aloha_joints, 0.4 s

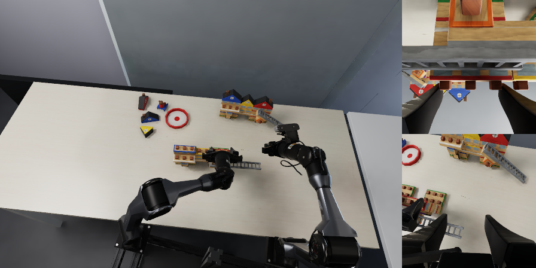R joints 11 79 -63 19 47 -16, 346 -218 247, 57 25 -78, 24 -96 -14, 55. L joints -66 108 -80 63 54 81, 354 -21 146, 82 4 -57, -5 100 0, 77. Camera -120 43 1056, 51 3 -86, 10 -99 3
[-1.150, 1.877, -1.392, 1.103, 0.934, 1.409, 0.79, 0.186, 1.374, -1.100, 0.335, 0.820, -0.287, 0.57]

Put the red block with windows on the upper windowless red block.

[-1.148, 1.872, -1.384, 1.112, 0.925, 1.406, 0.94, 0.186, 1.374, -1.100, 0.335, 0.820, -0.287, 0.57]
